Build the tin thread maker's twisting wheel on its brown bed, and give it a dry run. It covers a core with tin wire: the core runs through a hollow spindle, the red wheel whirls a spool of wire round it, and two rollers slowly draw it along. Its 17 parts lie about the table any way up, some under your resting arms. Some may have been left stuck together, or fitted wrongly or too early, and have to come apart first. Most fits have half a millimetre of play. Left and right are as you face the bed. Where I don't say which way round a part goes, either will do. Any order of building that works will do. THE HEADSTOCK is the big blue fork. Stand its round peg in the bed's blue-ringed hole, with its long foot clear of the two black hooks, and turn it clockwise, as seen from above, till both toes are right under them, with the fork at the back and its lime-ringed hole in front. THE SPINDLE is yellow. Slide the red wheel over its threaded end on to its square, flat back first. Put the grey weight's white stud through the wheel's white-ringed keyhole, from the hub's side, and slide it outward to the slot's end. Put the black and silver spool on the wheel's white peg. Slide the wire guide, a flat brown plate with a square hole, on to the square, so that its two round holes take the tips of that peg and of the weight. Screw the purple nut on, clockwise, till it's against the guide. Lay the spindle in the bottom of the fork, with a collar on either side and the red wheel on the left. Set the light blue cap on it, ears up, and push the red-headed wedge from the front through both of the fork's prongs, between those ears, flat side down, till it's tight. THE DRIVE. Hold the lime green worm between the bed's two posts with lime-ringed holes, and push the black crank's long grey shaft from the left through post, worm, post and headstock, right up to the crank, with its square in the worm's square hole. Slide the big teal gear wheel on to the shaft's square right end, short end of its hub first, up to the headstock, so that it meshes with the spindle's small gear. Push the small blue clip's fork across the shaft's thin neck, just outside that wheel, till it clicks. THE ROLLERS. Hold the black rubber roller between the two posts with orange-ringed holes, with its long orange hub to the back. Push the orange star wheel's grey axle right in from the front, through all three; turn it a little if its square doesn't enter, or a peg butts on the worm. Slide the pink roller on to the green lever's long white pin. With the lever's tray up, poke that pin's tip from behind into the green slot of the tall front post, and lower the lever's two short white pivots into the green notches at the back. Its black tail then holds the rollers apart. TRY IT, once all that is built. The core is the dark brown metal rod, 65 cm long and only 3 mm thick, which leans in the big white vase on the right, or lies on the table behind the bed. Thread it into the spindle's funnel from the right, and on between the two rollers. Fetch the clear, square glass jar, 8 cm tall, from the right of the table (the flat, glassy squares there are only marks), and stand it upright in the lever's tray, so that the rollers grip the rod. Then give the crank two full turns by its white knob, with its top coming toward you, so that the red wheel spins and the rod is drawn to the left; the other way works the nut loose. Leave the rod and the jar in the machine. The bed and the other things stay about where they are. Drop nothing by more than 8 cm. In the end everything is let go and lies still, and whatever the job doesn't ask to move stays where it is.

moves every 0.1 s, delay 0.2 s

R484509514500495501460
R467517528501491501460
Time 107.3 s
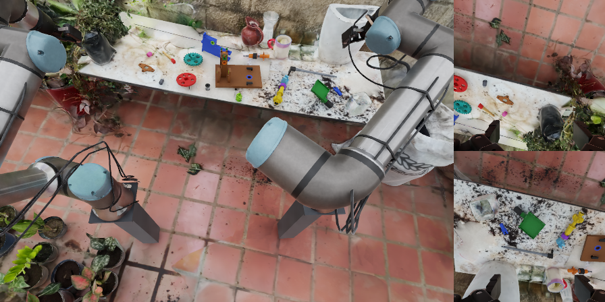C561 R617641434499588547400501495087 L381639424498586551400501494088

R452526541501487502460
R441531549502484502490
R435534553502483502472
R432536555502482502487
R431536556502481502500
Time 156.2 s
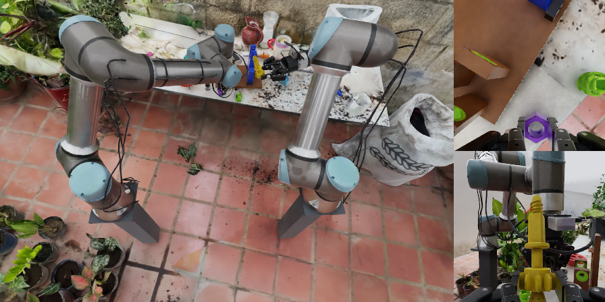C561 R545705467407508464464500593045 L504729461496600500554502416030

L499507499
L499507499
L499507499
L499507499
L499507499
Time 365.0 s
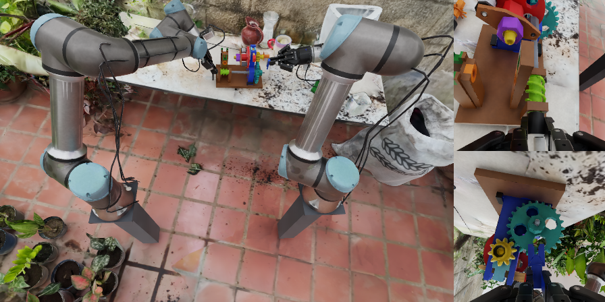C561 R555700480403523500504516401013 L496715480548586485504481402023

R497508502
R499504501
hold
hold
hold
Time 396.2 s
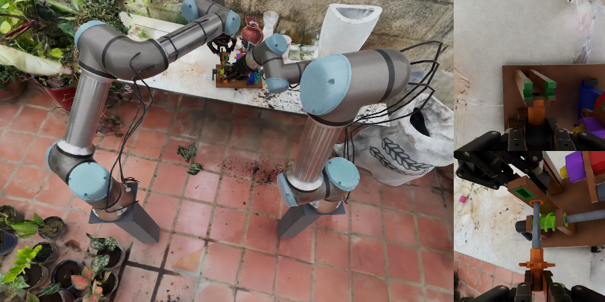C561 R508707461445579525582557504017 L508708493516597484599484503029

R499499512
R499499513
R499499515
R499500515
R499499516
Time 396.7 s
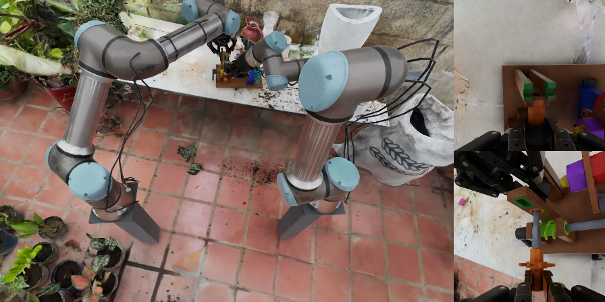C561 R508707464445579525582556504017 L508708493516597484599484503029

R499499514
R499499513
R499499511
R499499510
R499499509
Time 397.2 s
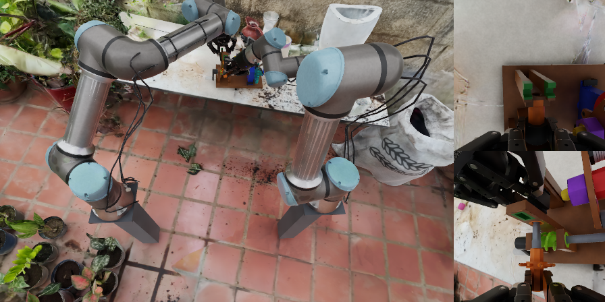C561 R508707468445579525582556504017 L508708493516597484599484503029

R499499509
R499499508
R499499508
R499499508
R499499508
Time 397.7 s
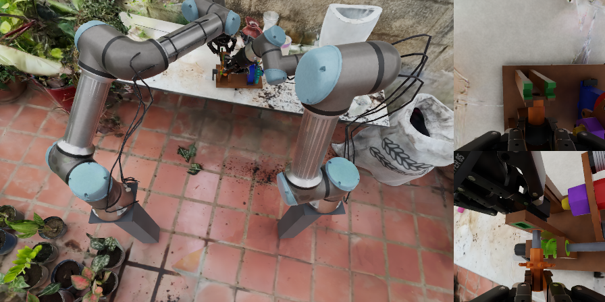C561 R508707471445579525582556504017 L508708493516597484599484503029

R500499506
R500499504
R500499502
hold
hold
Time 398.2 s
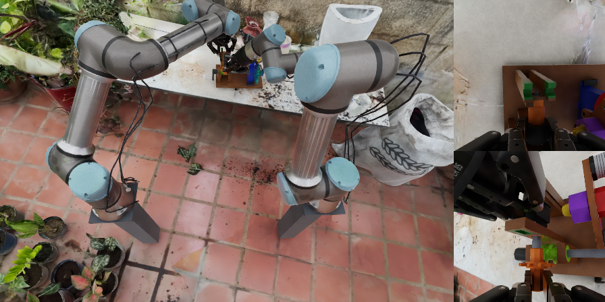C561 R508707473444579525582557504017 L508708493516597484599484503029

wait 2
R499500501
R499500502501501501490
R499500503
R499500504
R500500504
R500500504
R500500506
R500500508
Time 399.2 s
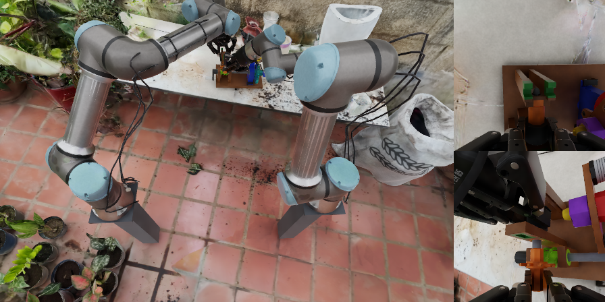C561 R507707474444579526582557504017 L508708493516597484599484503029

R500500508
R500500507
R500500506
R500500506
R500500504
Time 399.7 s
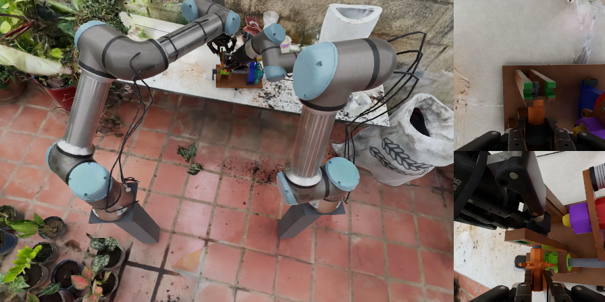C561 R507707476444578527582557504017 L508708493516597484599484503029

R500500503
hold
hold
R500500500
hold
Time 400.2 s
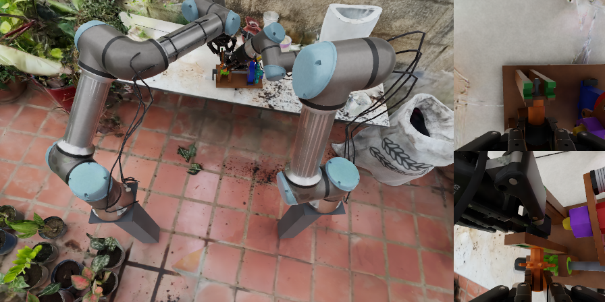C561 R507707477444578526582557503017 L508708493516597484599484503029

hold
hold
hold
hold
hold
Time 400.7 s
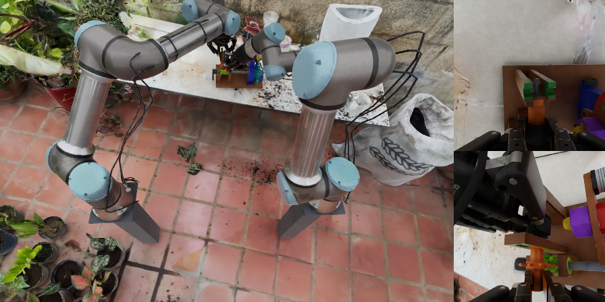C561 R507707477444578526582557503017 L508708493516597484599484503029

R500500500500500500514 L500500500500500500514
R500500500500500500512 L500500500500500500512
R500500500500500500512 L500500500500500500512
R500500500500500500512 L500500500500500500512
R500500500500500500508 L500500500500500500506
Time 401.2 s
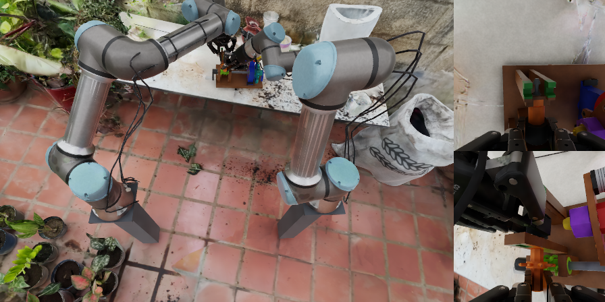C561 R507707477444578526582557504021 L508709493516597484599484503035

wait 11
R504495497 L499493501
R509489495 L498485502
R518475491 L495470505
R526462488 L493455508
R539452486500500500513 L473462512505504498500
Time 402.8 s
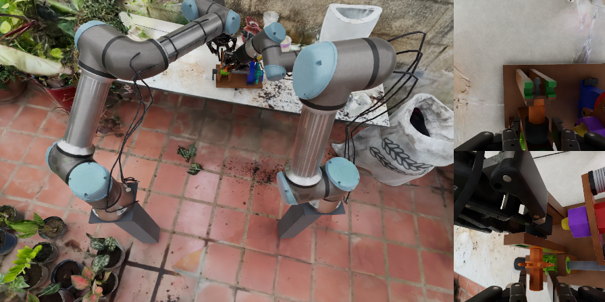C561 R509706476444579526582557503028 L507707493516597484599485503041

R549446484501500500513 L454473514511508496500
R562449483505495493513 L435487516516512496500
R571453482510490486513 L423499517519515495500
R579462480512485480500 L416505517521516496500
R584469479513483477500 L413509516522516497500
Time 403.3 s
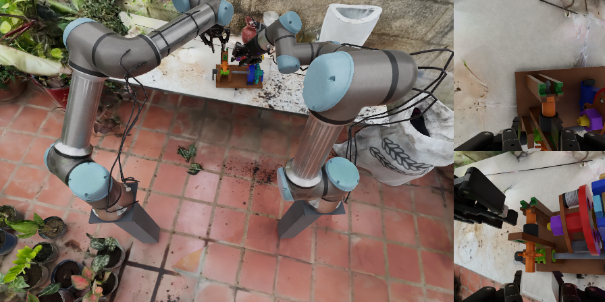C561 R523692472446580527583555506041 L496699496517598491598482494041

R588477478512481476500 L412510516523516499500
R590483478511480477500 L411511516523516500500
R591489478509480478500 L411511516523516502500
R591493478507479479500 L410511516523515503500
R591498477505479480500 L410511516523515505500
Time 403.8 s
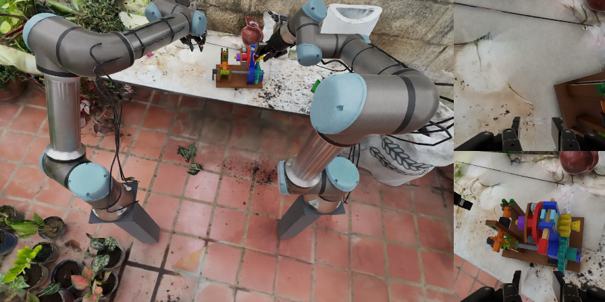C561 R549684466460587529591532528041 L470703501520598510595484473041

R591502477503479481500 L410511516523514506500
R591506477502479482500 L410511516523514508500
R591509477501478482500 L410511516522513509500
R590514477499477484500 L410511516522513511500
R589517477498477484500 L410511516522512512500
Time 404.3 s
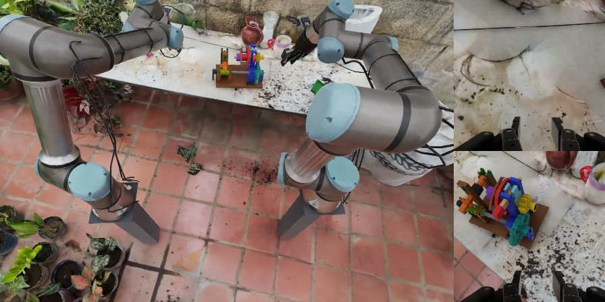C561 R576685460473593526587512549041 L443707506517594530590498457041

R588522478497476486500 L410511516521511513500
R587526478496475487500 L410510516521511514500
R585532479495474488500 L431507512516508511500
R583537479494473489500 L453504508511505508500
R579545480494473491500 L473504504506503505500
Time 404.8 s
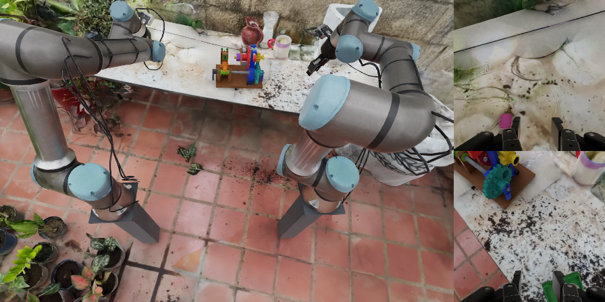C561 R603691454483597518573501569041 L417710511510587549583519448041

R575551481494475493500 L486502502503501503500
R567560483495481495500 L493501501
R560567485497487497500 L496501501
R543553489498493498500 L498500501
R527538493499496499500
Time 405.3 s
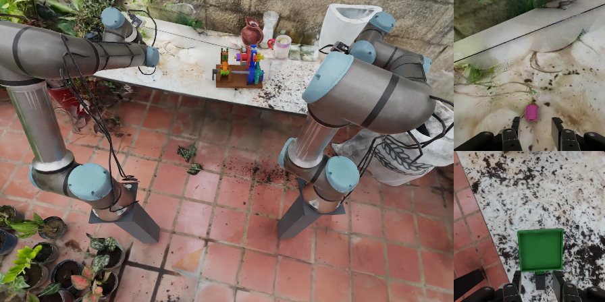C561 R626706448487599508554500584041 L410711512508585553581526447041

R515522496
R507511498
R503505499
R502502500
hold
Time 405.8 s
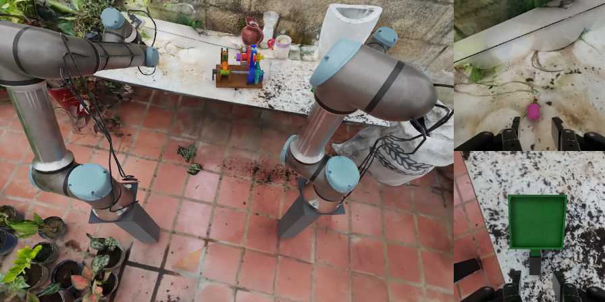C561 R633715447488599507551500586041 L410711512507585553581526447041

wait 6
R498510501 L501510507499500500500
R496522502 L502519514498499501500
R495531502 L502528519
R494537502 L502533522498498502500
R494537502 L502534522
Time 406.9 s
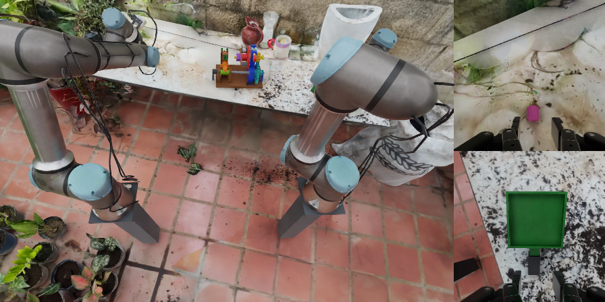C561 R633718447488599507551500586041 L410714514507585552581526447041

R494536502 L502532521
R495530501 L502527517
R496524501 L501521513
R497516500 L500514508
R498510500 L500508505
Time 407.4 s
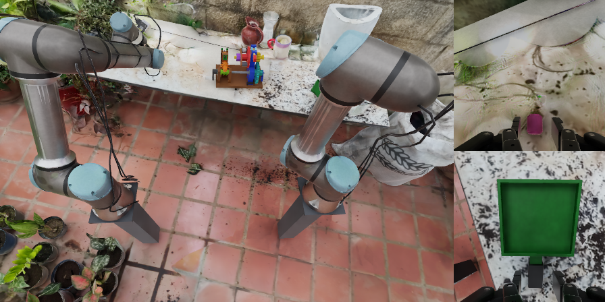C561 R631728448488599507551500586041 L411723520505586551581526448041

R498506500499500500460 L499504503500500500460
R499503500499500500460 L499502502500500500460
R499502500499500500460 L499501501500500500460
hold
R500500500500500500472 L499501500500500500476
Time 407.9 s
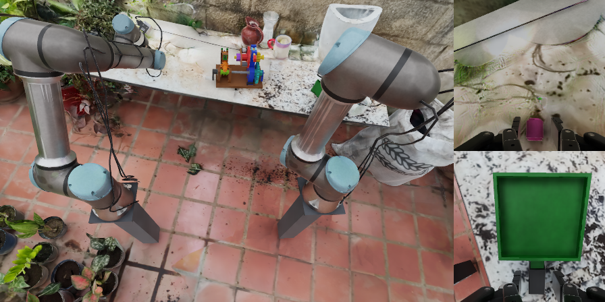C561 R631731448488599506551501586028 L411725521505586551581526448025

R500500500500500500479 L499501500500500500480
R500500500500500500479 L499501500500500500480
R500500500500500500479 L500501500500500500480
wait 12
R500488499 L500487499
R500476499 L500474499
R486468502501494502490 L505455488
R473462506502487504490 L511437478
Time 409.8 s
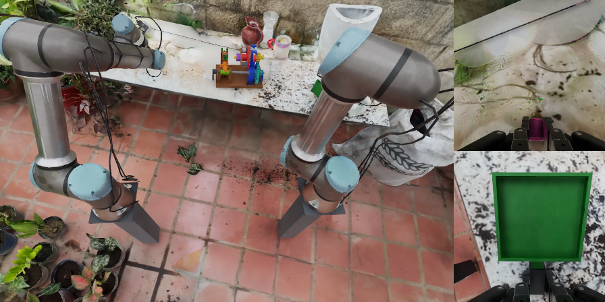C561 R631730448488599506551501586020 L411724521505586551581526447021

R457464509504480506490 L519430466501505502490
R446466511505475507490 L526427456502509504490
R440469512506472508490 L531431451506525511490
R436470513506470509490 L535434448510539518490
R434472513506469509490 L539439447514550524490
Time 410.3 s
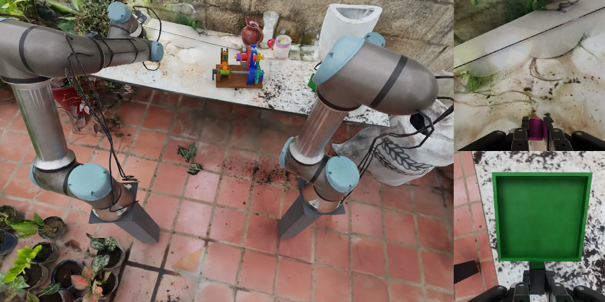C561 R620720450482598506535501594020 L416705513506585552578528444021

R433472514506469509490 L542443446517557528490
R432473514507469510490 L546447446519560531490
R432474514507469510490 L549451445521562532490
R432475513508469510490 L552455444522561533490
R432476513507469510490 L554458444524561534490
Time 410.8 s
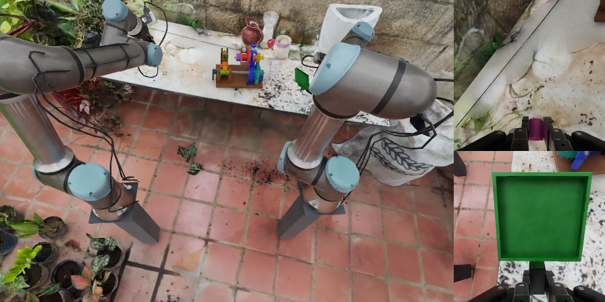C561 R600712454471596504504497600020 L428688497514580559527554420021

R431477513508469510490 L556462444525560535490
R431478513508470511490 L558464444527559535490
R431478513508470511490 L559468445529558536490
R431479513508470511490 L560471445530557536490
R431480513508470511490 L561474446532556536490
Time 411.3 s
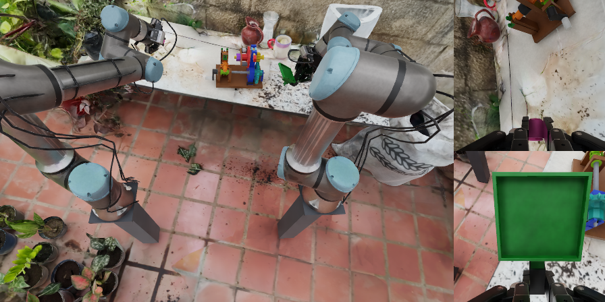C561 R580706458460592500473488596020 L445677481527571565457569442021

R430480513508470512490 L562477447533555537490
R430481514508471512490 L563480449535554537490
R430481514509471512490 L563483450537553537490
R430482514509472513490 L563485452539551537490
R430483513509472513490 L562488454540550536490
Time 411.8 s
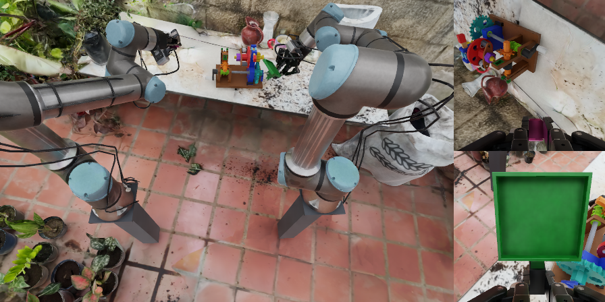C561 R559700462450586493447476582020 L464670466540562568415553503021

R430484513509472513490 L561490456542549536490
R430484513509472513490 L561493459543548536490
R429485513509473514490 L559495462545546535490
R429485513509473514490 L558499465547545535490
R429486513509473515490 L555501469549543534490
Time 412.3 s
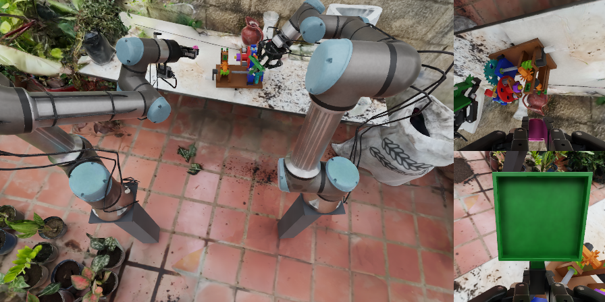C561 R538695466442580485430461560020 L483667453554551567421505561021

R429487514509474515490 L553503472551542534490
R429488514510474515490 L550505477553540533490
R429488514510474515490 L548507481554539532490
R447491510508481512490 L549514490548533527490
R464494507505487508490 L552520497541528522490
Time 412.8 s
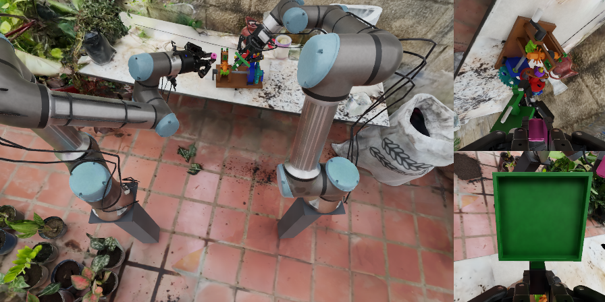C561 R516692470436573475424446536020 L499667445568538563462445574021

R480496503503493505490 L541517501529519515490
R490498502501496503490 L529512502518512509490
R495498501 L517507501510506505490
R498498501 L509503500505503502490
L505501499
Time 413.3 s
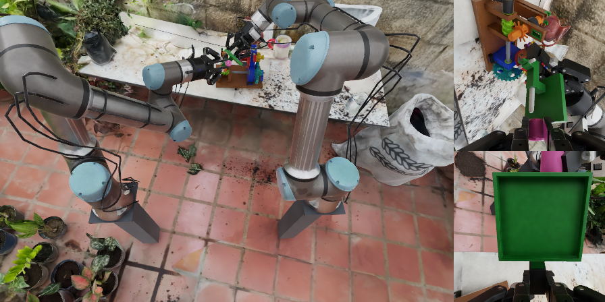C561 R507690471434569470425439525020 L511672445575531558491418556021

L502500499
hold
hold
hold
hold
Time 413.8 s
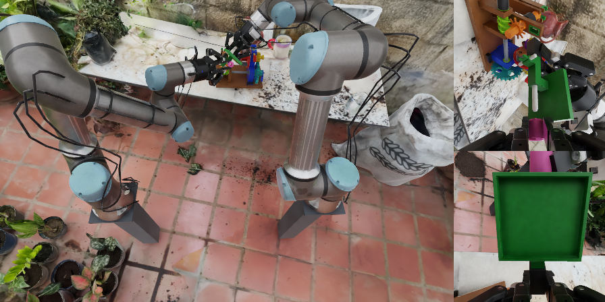C561 R507690471434569470425438524020 L512672445576531558492416554021

L499502503
L499504506500499499490
L499505507
L499505508
L499505507
L498504507
L498504507
L498504507
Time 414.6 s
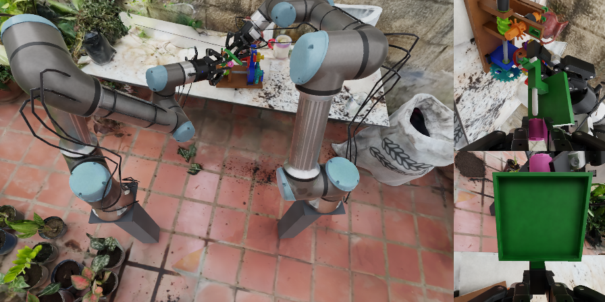C561 R507690471434569470425439525020 L512674447575530558491416554021

L498505509
L497507510
L497508512
L496508513
L496509514
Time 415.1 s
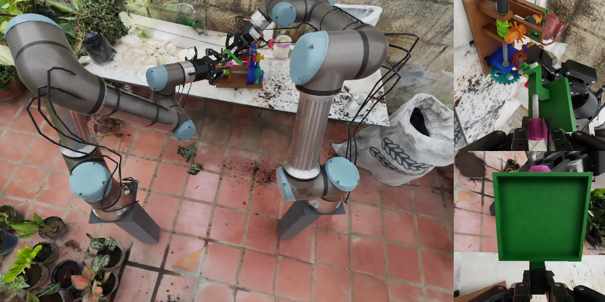C561 R507690471434569470425439524020 L512675449576530558491417554021

L496509514
L496508513
L497508512
L497506510
L498505509
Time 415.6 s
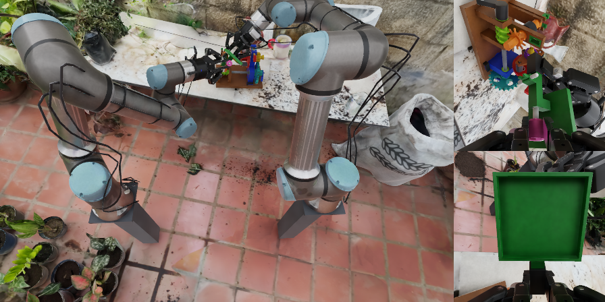C561 R507690471434569470425439524020 L511678452576530558491417554021

L498503506
L498502504
L499501503
L499501502
L499501502
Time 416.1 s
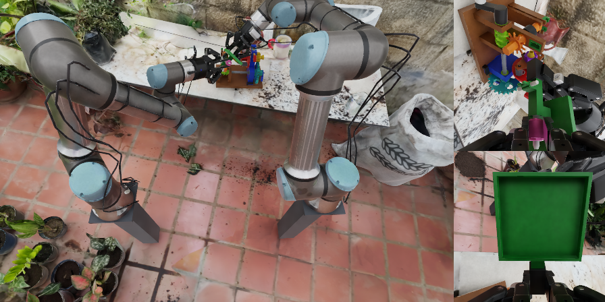C561 R507690471434569470425439524020 L510679454576530558491417554021

hold
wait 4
L500500500500500500514
L500500500500500500508
L500499500500500500508
L500499500500500500508
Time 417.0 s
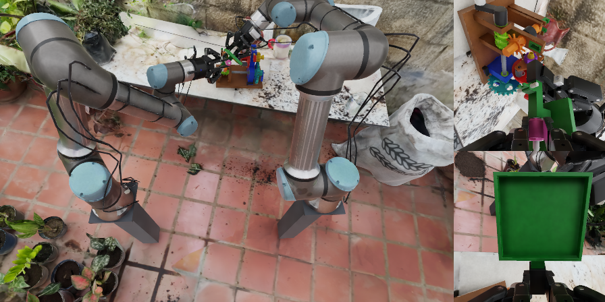C561 R507690471434569470425439524020 L510679455575530559491416554021

hold
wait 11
L495499496
L490497492
L478493485
L469491480
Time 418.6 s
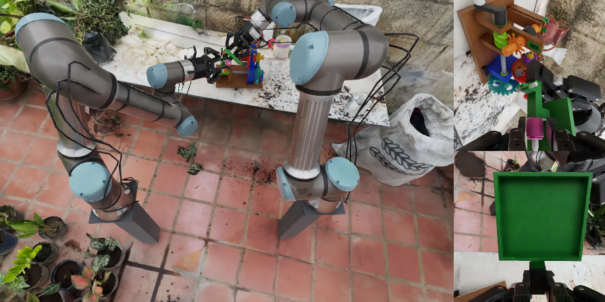C561 R507690471434569470425439524020 L510679454575530559491416554028

R500486514506500493490 L467496491500500500511
R500471528513500487490 L467501503500500500511
R500465548521499479490 L472508516500500500511
R500464564528499473490 L475512525500500500511
R500472576532499469490 L478515530
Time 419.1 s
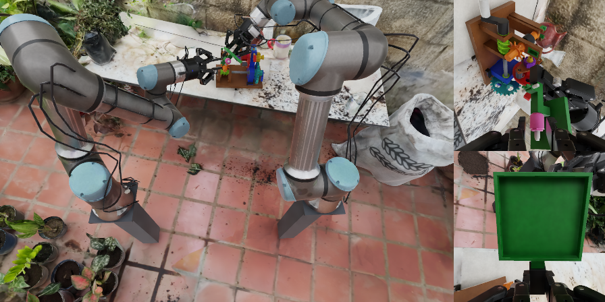C561 R507686475439575474421442521020 L501677452575530559491416554039

R500480584534499467490 L481516533
R500492588535499466490 L486513526
R500501590535499465490 L490509518
R500516585535499465490 L494506510
R500528581535499466490 L497503505
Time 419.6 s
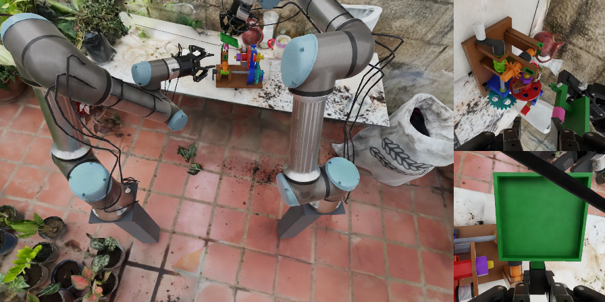C561 R507681499468595503405468503020 L495681460575530559491416554040

R499534559527500474490 L499502502
R499537540518500483490 L499502501
R499534520511500490490
R499533507505500495490
R500524501502500498490
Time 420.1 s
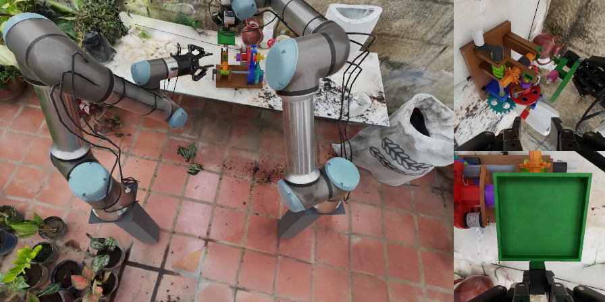C561 R507690518495595530400496497020 L495682461575530559491416554040

R500516499
R500509499
R500505500
R500503500
hold
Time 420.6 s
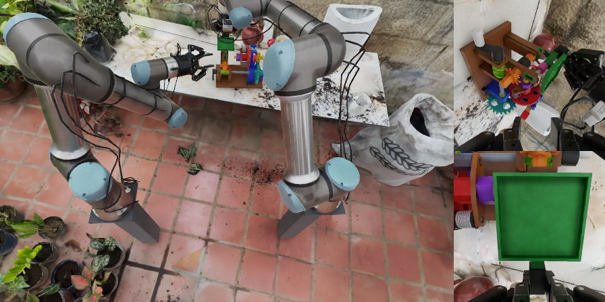C561 R507695518497595532400497497020 L495682461575530559491416554040

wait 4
R499500499
R499501498498500500490
R498502497497500500490
R498503496496499500490
R498502495497499500490
